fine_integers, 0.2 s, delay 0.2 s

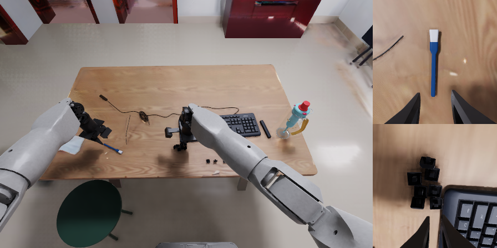R 598 58 46, -1 10 -100, 99 16 0, 13. L 583 450 80, -11 -23 -97, -91 42 0, 34. Base. Head 0 56. Camera 158 60 842, 56 0 -83, -1 -100 0
59804,5846,4647,-19894,-23347,-1035,1322,58348,45037,8047,15772,-24531,2018,3399,0,0,0,0,9711

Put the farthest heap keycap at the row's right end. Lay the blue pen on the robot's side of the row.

59810,6050,4443,-19866,-23371,-1066,1402,58336,45036,8058,15774,-24522,2013,3372,0,0,-6,0,9709
